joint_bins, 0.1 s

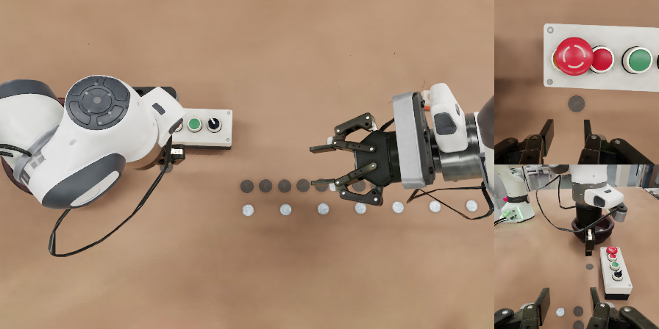R joints 17 -10 -5 -148 75 119 -130, 388 -235 244, -4 87 -50, 100 4 -1, 50. L joints -53 29 3 -108 -2 136 -49, 419 53 82, -1 -1 -100, 4 -100 1, 38. Camera 267 -113 892, 18 -2 -98, 2 -100 2

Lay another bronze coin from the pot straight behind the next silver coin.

128 128 128 128 128 128 128 146 128 128 128 128 128 128 128 111
